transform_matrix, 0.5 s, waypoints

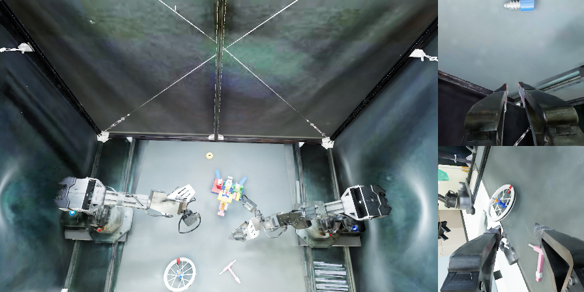R -73 -74 145, -21 86 -47, 42 -36 -83, 37. L 94 169 153, 42 17 -89, -62 77 -14, 13. Camera -202 5 1269, 43 -2 -90, 2 -100 3
right matrix: 0.882 0.425 -0.206 -0.073 0.371 -0.355 0.858 -0.074 0.291 -0.833 -0.471 0.145; gripper: 0.037
left matrix: -0.662 -0.621 0.420 0.094 -0.613 0.770 0.174 0.169 -0.432 -0.142 -0.891 0.153; gripper: 0.013

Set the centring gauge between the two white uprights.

right matrix: 0.785 0.602 -0.142 -0.175 0.597 -0.676 0.432 -0.067 0.165 -0.424 -0.890 0.108; gripper: 0.038
left matrix: -0.663 -0.622 0.417 0.094 -0.613 0.771 0.175 0.169 -0.430 -0.140 -0.892 0.153
